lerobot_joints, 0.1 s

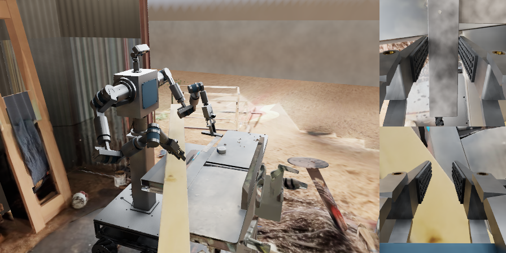R joints 130 -54 -86 -83 78 114 -62, 436 -298 114, 13 67 -73, 98 -20 0, 27. L joints -121 -94 137 -113 -11 124 -45, 486 209 85, 29 -3 -96, -12 -99 -1, 37. Camera 992 -1672 847, -32 88 -34, 94 34 0
{"right_j1.pos": 130.2, "right_j2.pos": -54.4, "right_j3.pos": -86.4, "right_j4.pos": -82.7, "right_j5.pos": 77.6, "right_j6.pos": 114.0, "right_j7.pos": -62.0, "right_grip.pos": 29, "left_j1.pos": -121.2, "left_j2.pos": -93.8, "left_j3.pos": 136.6, "left_j4.pos": -112.8, "left_j5.pos": -10.8, "left_j6.pos": 123.5, "left_j7.pos": -45.4, "left_grip.pos": 40}

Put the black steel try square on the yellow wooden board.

{"right_j1.pos": 130.2, "right_j2.pos": -54.4, "right_j3.pos": -86.4, "right_j4.pos": -82.7, "right_j5.pos": 77.6, "right_j6.pos": 114.0, "right_j7.pos": -62.0, "right_grip.pos": 30, "left_j1.pos": -119.5, "left_j2.pos": -101.4, "left_j3.pos": 144.5, "left_j4.pos": -110.6, "left_j5.pos": -4.5, "left_j6.pos": 125.9, "left_j7.pos": -55.2, "left_grip.pos": 0}
